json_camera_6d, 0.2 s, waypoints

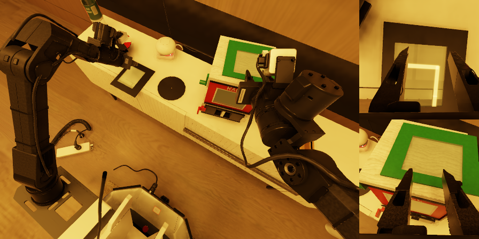R 189 -108 412, 10 -72 68, 99 5 -10, 31. L -211 -249 734, 40 -13 91, 87 37 -32, 43. Camera 919, 0 -38 -92
{"right": {"position": [0.189, -0.108, 0.412], "rotation": [-0.035, -0.689, -0.724, 0.994, 0.052, -0.098], "gripper": 0.031}, "left": {"position": [-0.211, -0.249, 0.734], "rotation": [0.292, -0.920, -0.263, 0.871, 0.370, -0.325], "gripper": 0.043}}

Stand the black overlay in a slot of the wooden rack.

{"right": {"position": [0.189, -0.108, 0.410], "rotation": [-0.033, -0.685, -0.728, 0.995, 0.050, -0.092], "gripper": 0.030}, "left": {"position": [-0.225, -0.233, 0.730], "rotation": [0.174, -0.956, -0.234, 0.864, 0.263, -0.430], "gripper": 0.050}}
